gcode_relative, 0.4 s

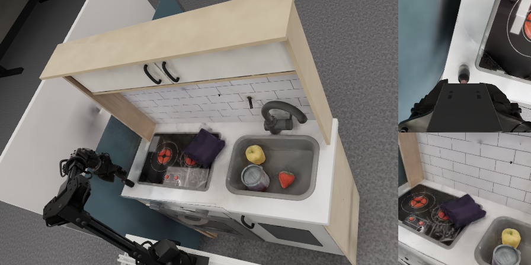R 216 254 78, 1 1 -100, 23 -97 0, 40. Camera -29 -501 767, 42 53 -74, 22 -85 -48

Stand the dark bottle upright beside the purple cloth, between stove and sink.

G91 G1 X1.8 Y-1.7 Z-19.7 A0.2 B-0.2 C0.0 S39.8
